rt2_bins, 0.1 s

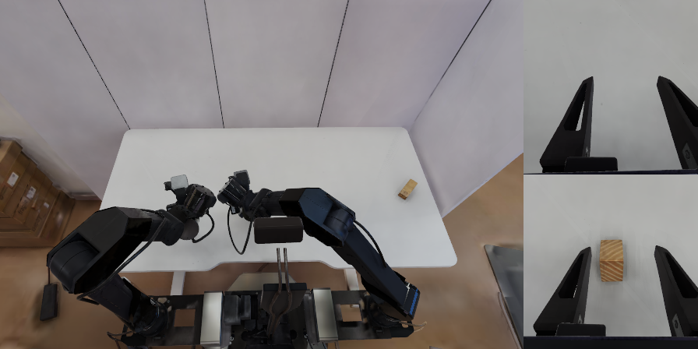R 344 67 64, 63 15 -76, 23 -97 0, 53. L 298 232 143, 74 19 -65, 24 -97 -1, 53. Camera -133 28 919, 56 -2 -83, -3 -100 0

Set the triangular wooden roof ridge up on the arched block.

0 128 130 128 128 128 129 116 128 128 128 128 128 128 116
